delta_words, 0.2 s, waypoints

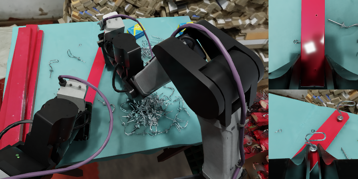R -61 510 433, -46 18 87, 88 -4 47, 12. L -114 526 174, 14 62 77, 98 0 -18, 39. Camera 549, 7 89 45, 100 -7 0

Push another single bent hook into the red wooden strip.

R left 1 down 1 near 1 tipaway 0 close 12 L right 0 close 4
